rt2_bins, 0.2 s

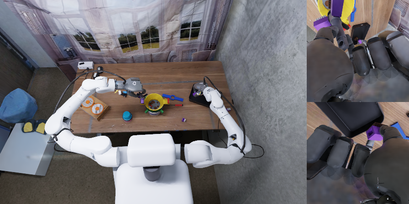R 525 -365 166, -7 -8 -99, -99 15 6, 18, tips -47 -153 229, -47 -180 231, -17 -148 130, 6 -146 128, 25 -145 122. L 438 63 352, 29 -11 -95, 43 -87 23, 16, tips -75 152 217, -77 178 218, -37 148 124, -17 150 123, 3 155 118. Camera -130 -5 1335, 46 -2 -89, -5 -100 -1

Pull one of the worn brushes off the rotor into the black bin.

0 130 114 122 124 128 122 255 128 128 128 128 128 128 128 128 128 128 128 128 128 128 128 128 128 128 128 128 128 255 128 128 128 128 128 128 128 128 128 128 128 128 128 128 128
